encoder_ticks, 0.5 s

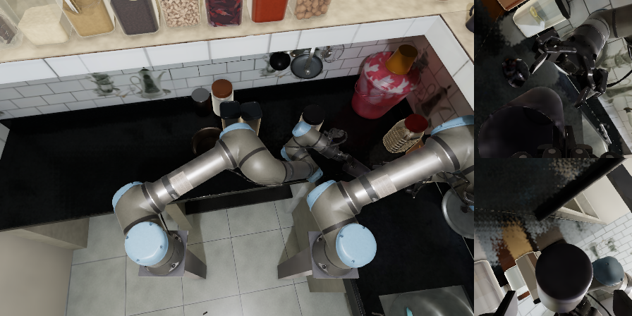R joints 20 -31 85 -74 -62 39, 381 -600 153, 13 94 -30, -84 27 48, 88. L joints 31 -7 51 -189 -142 -38, 402 -494 188, -40 -85 -34, -48 -12 87, 5. Camera -126 43 1276, 46 0 -89, 1 -100 0
2273,1698,3017,1206,1345,2492,88,2404,1973,2631,-97,437,1615,5

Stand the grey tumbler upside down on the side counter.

2294,1693,3083,1149,1366,2497,88,2405,1973,2631,-97,437,1616,0
